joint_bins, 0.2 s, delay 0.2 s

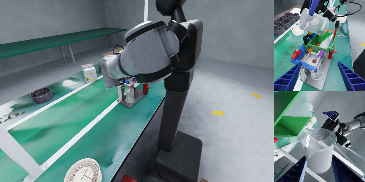R joints -45 -46 37 -108 55 -51 -103, 293 87 352, -22 95 -21, -62 3 78, 51. L joints 56 91 32 -131 -16 -41 19, 238 173 301, 24 -89 -38, -97 -26 -1, 83. Camera -163 769 644, 41 -72 -56, -87 -50 0

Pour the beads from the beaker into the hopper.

131 120 121 129 121 123 131 24 128 128 128 128 128 128 128 207
